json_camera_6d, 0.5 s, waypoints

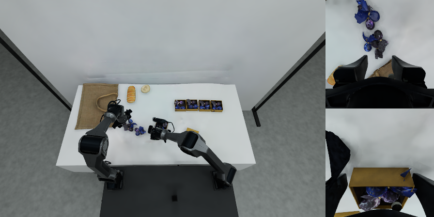R -17 158 1190, 10 7 99, -97 -22 12, 99. L -244 86 1075, -3 36 93, -66 69 -29, 47. Camera 1141, 0 -48 -88
{"right": {"position": [-0.017, 0.158, 1.190], "rotation": [-0.226, 0.973, -0.049, -0.969, -0.219, 0.118], "gripper": 0.099}, "left": {"position": [-0.244, 0.086, 1.075], "rotation": [0.747, 0.629, -0.215, -0.664, 0.691, -0.285], "gripper": 0.047}}

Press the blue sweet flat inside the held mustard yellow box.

{"right": {"position": [-0.011, 0.138, 1.161], "rotation": [0.017, 0.999, -0.033, -1.000, 0.016, -0.026], "gripper": 0.099}, "left": {"position": [-0.243, 0.086, 1.075], "rotation": [0.747, 0.629, -0.215, -0.664, 0.691, -0.285], "gripper": 0.048}}
